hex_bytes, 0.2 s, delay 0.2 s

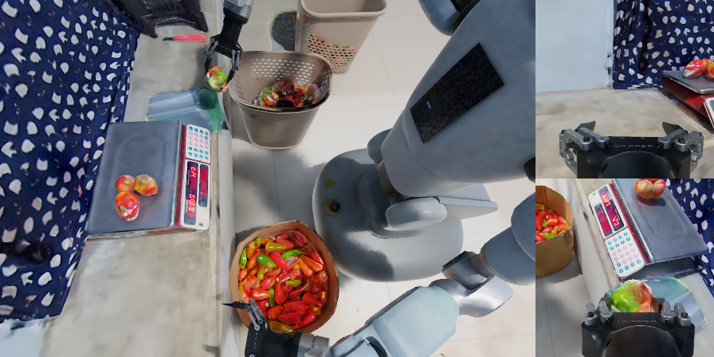R -155 582 578, -39 79 -47, -92 -29 28, 62. L -113 640 -91, -95 28 17, 17 0 98, 104. Camera 750, 0 92 39, 100 0 0

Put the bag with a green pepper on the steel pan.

A1196F9888197A670588C800800800800800800000
